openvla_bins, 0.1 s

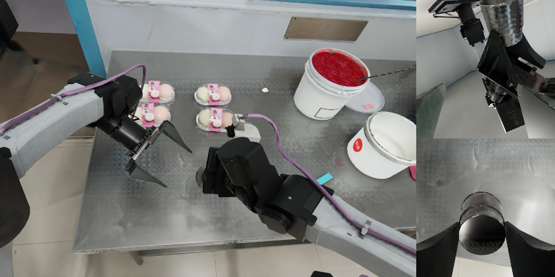R 16 89 596, -36 -23 90, 92 7 38, 54. L -75 60 548, 74 60 30, 58 -80 18, 87. Camera 698, 11 -56 -82

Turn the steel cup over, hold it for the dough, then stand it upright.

129 127 123 132 125 133 117 131 127 130 125 129 125 255
